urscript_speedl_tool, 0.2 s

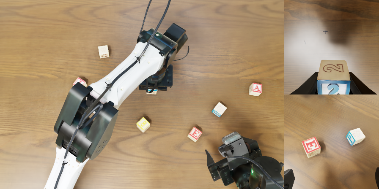R 222 813 143, -25 59 77, 89 -17 42, 89. L 33 848 327, -3 100 0, 100 3 -3, 30. Camera 914, 0 94 34, 100 0 0

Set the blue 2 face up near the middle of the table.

speedl(in_tool([0.000, 0.000, 0.000, 0.00, 0.00, 0.00]), a=5) # right
rq_move(0) # right
speedl(in_tool([0.011, 0.043, 0.040, 0.03, -0.03, -0.01]), a=5) # left
rq_move(199) # left
